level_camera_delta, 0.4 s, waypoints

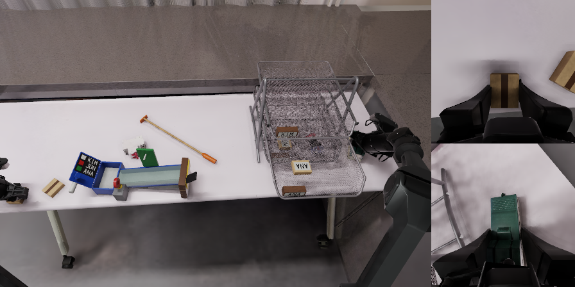R 528 749 527, 0 84 54, 89 24 -38, 48. L -625 759 328, 0 97 24, 100 0 0, 42. Camera 773, 1 82 58, 100 -1 0

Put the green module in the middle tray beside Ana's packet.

R503451492500500500490 L500500500499500500494
